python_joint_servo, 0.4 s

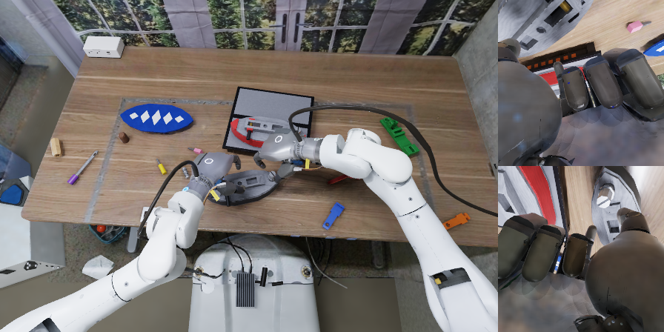R joints -42 -38 -21 -110 -42 35 48, 453 -58 110, 0 0 -100, -80 -60 0, 35, tips -69 -141 227, -67 -187 228, -31 -144 132, -12 -150 119, 3 -158 114. L joints 55 44 47 -139 59 48 -30, 433 34 107, 6 -25 -96, 98 20 1, 50, tips -73 135 223, -72 196 224, -29 146 128, -12 151 120, 5 160 111. Camera 121 -9 855, 42 1 -91, 0 -100 -2
right.servo_j([-0.737, -0.666, -0.371, -1.928, -0.737, 0.615, 0.844])
right.gripper.move(0.035)
right.move_thumb(-0.069, -0.141, 0.227)
right.move_index(-0.067, -0.187, 0.228)
right.move_middle(-0.031, -0.144, 0.132)
right.move_ring(-0.012, -0.150, 0.119)
right.move_little(0.003, -0.158, 0.114)
left.servo_j([0.952, 0.770, 0.815, -2.424, 1.033, 0.846, -0.532])
left.gripper.move(0.050)
left.move_thumb(-0.073, 0.135, 0.223)
left.move_index(-0.072, 0.196, 0.224)
left.move_middle(-0.029, 0.146, 0.128)
left.move_ring(-0.012, 0.151, 0.120)
left.move_little(0.005, 0.160, 0.111)

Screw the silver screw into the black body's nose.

right.servo_j([-0.746, -0.665, -0.370, -1.918, -0.755, 0.610, 0.826])
right.gripper.move(0.031)
right.move_index(-0.067, -0.186, 0.228)
right.move_ring(-0.012, -0.150, 0.120)
left.servo_j([0.951, 0.760, 0.811, -2.404, 1.010, 0.841, -0.511])
left.gripper.move(0.053)
left.move_thumb(-0.073, 0.136, 0.223)
left.move_ring(-0.012, 0.151, 0.121)
